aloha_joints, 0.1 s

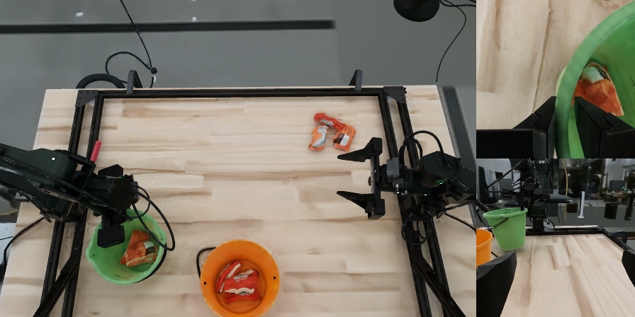R joints -2 0 2 -1 3 -3, 24 -217 205, 10 99 1, 99 -10 3, 80. L joints -14 54 46 -63 -1 -25, -47 270 144, -7 -32 -95, -98 -15 13, 11. Camera -288 21 1040, 39 0 -92, -1 -100 0
[-0.247, 0.951, 0.798, -1.098, -0.017, -0.435, 0.14, -0.042, 0.000, 0.031, -0.016, 0.055, -0.047, 1.00]

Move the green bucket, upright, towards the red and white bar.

[-0.119, 1.003, 0.827, -1.072, 0.027, -0.318, 0.00, -0.042, 0.000, 0.031, -0.016, 0.055, -0.047, 1.00]
